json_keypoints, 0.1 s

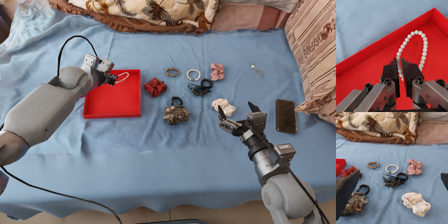R 417 -222 254, 95 12 -29, 12 -99 0, 100. L 685 199 46, 59 -27 -76, -47 -88 -4, 6. Camera 104 29 820, 46 -6 -89, -5 -100 4
{"right": {"points": [302.6, -235.9, 288.9, 409.2, -161.9, 254.4, 424.0, -281.4, 254.1]}, "left": {"points": [614.4, 231.8, 137.6, 678.9, 187.8, 45.7, 690.9, 210.3, 46.8]}}

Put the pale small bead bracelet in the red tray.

{"left": {"points": [614.5, 240.4, 125.7, 680.3, 199.5, 33.6, 689.6, 217.1, 34.6]}}
